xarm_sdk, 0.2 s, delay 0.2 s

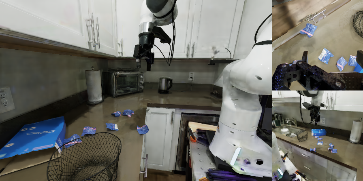R 397 -27 340, -1 21 -98, 27 94 20, 88. Camera 216 512 365, 37 -90 -23, -92 -38 1
arm.set_servo_cartesian([396.8, -27.2, 339.5, 168.3, -3.6, 164.8])
arm.set_gripper_position(850)

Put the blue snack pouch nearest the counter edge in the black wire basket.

arm.set_servo_cartesian([397.0, -27.4, 261.9, 172.6, -2.5, 155.0])
